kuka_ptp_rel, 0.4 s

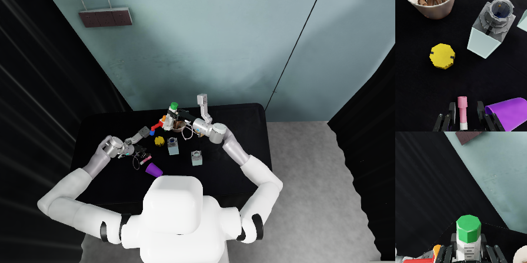R joints 48 34 -45 -101 89 24 -8, 542 60 357, 58 80 -15, 67 -57 -48, 35. L joints -65 65 77 -100 -53 46 -26, 440 230 97, 28 -39 -87, -77 -64 4, 38. Camera -96 -48 1296, 49 -1 -87, -1 -100 1

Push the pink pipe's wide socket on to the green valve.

R: PTP_REL {A1 0.01, A2 0.05, A3 0.02, A4 0.01, A5 0.07, A6 0.08, A7 0.02}
R: GRIP(0.0)
L: PTP_REL {A1 -1.56, A2 -5.68, A3 3.05, A4 3.06, A5 2.86, A6 8.82, A7 2.32}
L: GRIP(38.4)
